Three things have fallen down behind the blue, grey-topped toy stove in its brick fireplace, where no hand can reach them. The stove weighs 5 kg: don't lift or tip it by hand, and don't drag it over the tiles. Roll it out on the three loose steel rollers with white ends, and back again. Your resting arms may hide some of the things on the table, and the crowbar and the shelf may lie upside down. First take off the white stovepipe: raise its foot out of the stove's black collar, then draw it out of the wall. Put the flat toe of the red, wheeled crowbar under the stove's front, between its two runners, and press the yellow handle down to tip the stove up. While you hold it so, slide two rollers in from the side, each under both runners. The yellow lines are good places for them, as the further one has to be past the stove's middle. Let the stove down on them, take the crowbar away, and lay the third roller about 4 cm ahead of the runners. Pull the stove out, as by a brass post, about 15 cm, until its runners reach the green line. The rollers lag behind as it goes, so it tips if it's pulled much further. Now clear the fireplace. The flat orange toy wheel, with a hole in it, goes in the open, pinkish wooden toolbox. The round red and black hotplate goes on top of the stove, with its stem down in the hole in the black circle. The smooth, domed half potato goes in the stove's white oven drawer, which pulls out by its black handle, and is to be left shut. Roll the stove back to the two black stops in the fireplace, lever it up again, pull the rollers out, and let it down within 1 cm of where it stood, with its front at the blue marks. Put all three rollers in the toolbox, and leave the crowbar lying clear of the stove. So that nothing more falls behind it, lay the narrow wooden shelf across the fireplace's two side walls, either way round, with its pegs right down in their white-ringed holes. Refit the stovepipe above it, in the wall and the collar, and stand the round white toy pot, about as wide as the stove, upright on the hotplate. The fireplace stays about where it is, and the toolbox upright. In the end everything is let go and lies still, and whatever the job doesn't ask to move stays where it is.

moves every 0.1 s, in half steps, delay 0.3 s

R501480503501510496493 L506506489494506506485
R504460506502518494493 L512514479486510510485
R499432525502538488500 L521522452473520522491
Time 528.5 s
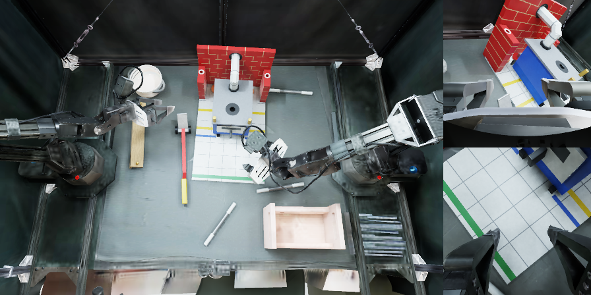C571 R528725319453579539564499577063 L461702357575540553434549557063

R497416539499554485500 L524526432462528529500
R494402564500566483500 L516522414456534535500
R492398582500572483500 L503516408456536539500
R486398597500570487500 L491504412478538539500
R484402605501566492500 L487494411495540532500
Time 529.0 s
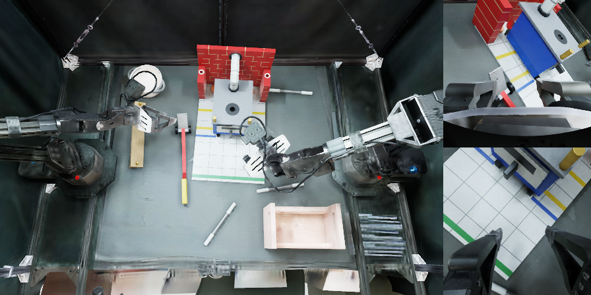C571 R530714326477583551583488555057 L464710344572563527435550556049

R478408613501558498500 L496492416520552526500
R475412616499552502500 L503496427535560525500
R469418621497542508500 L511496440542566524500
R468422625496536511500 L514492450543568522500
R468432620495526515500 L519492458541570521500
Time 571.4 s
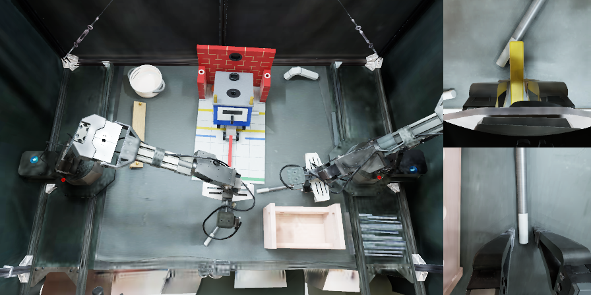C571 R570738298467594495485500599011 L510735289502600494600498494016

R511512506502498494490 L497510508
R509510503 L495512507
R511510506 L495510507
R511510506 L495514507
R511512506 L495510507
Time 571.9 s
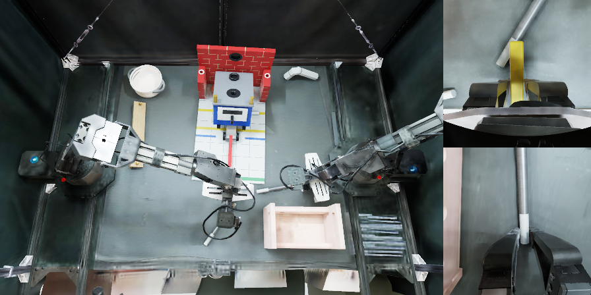C571 R569738298467594495485499599011 L510735289502600494600498494016

R509510503 L495514507
R511510506 L495512507
R509510503 L495512507
R511510504 L495512507
R511510506 L497510509
R511510504 L495512507
R509510503 L495512507
R511510506 L495510507
R511510504 L495512509
R511510506 L495510507
R509510503 L495510507
R506492502501500498490 L495512507
R500476500 L495512507
R502456501 L495512507
R495438496 L495514509
R488428521499514496490 L495510507
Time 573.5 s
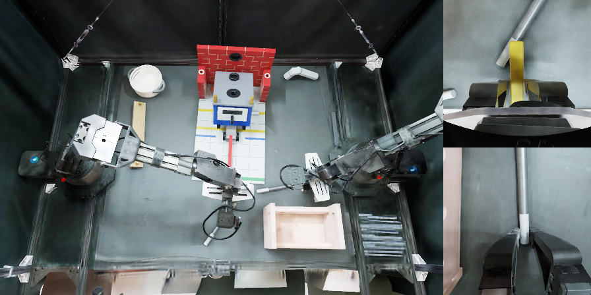C571 R571737299469595496485499599011 L510735289502600494600498494016

R491432548501526485490 L495512507
R496442577503542474490 L495510507
R502452590506552466490 L495512507
R511456606514552467490 L495512507
R518456617522546468490 L495510507
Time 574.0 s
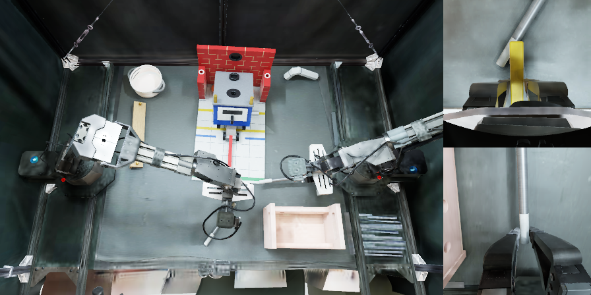C571 R572727305477597500495498600011 L510735289502600494600498494016

R522468616526520488490 L495512507
R524480611525496507490 L495512507
R517496593520478522490 L495512507
R515510578515474529490 L495512507
R505524563510474527490 L495512507
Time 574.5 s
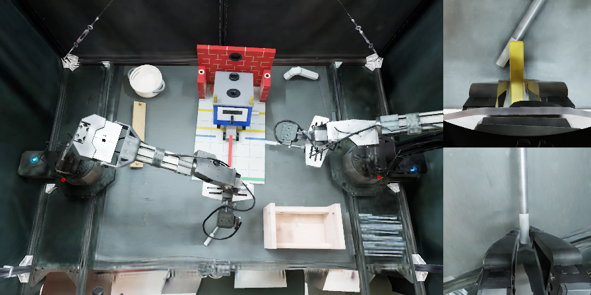C571 R577720330498598519521482596011 L510735289502600494600498494016

R499534555506478524490 L495510507
R483538536502486518490 L495512507
R467538520500492511490 L495512509
R461528507500496506490 L497510508
R460520505 L496510505
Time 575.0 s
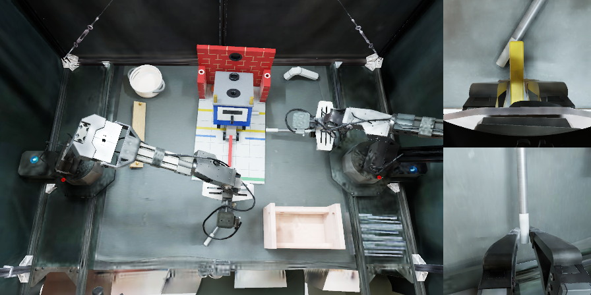C571 R579725343479595523507478597011 L510735289502600494600498494016

R467510503 L495512507
R473502503 L495510507
R480494503 L495510507
R482492502502498505490 L495512507
R484490503502498505490 L495510507
